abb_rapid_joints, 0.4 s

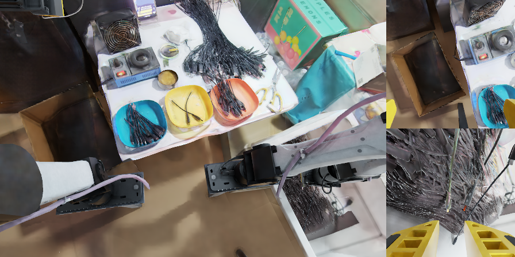R joints -96 122 36 9 -1 -81, -26 -481 -124, 0 -23 -97, -26 -94 22, 22. L joints 13 76 97 -83 5 13, 272 236 316, 48 2 -88, -1 -100 -3, 94. Camera -79 9 567, 38 -13 -92, -14 -99 8
T_ROB_R: MoveAbsJ [-96.3,122.1,36.1,8.7,-0.9,-80.9], vmax, fine, tool0;
T_ROB_R: g_MoveTo 21.9;
T_ROB_L: MoveAbsJ [12.7,75.9,97.2,-83.2,5.3,12.6], vmax, fine, tool0;
T_ROB_L: g_MoveTo 94.0;

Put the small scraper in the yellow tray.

T_ROB_R: MoveAbsJ [-93.2,104.5,34.4,-5.6,-0.1,-77.9], vmax, fine, tool0;
T_ROB_R: g_MoveTo 22.2;
